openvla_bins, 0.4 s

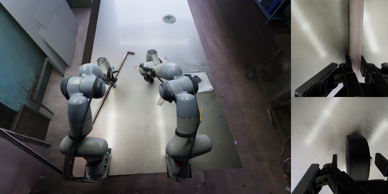R 43 -171 1461, -1 50 87, -76 56 -34, 68. L -313 -137 1454, 2 39 92, -94 -31 15, 20. Camera 1216, 2 -50 -87

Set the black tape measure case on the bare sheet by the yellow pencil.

128 128 128 128 128 128 196 128 128 128 128 128 128 0
